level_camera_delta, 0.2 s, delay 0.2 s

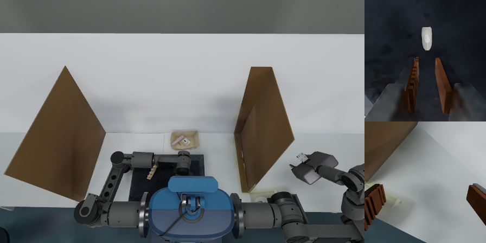R 521 856 367, 2 81 58, 79 -37 49, 68. L 6 1172 408, -1 100 -1, -35 -1 -94, 14. Camera 1233, 0 83 56, 100 0 0

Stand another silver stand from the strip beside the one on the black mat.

L404486541501494500499
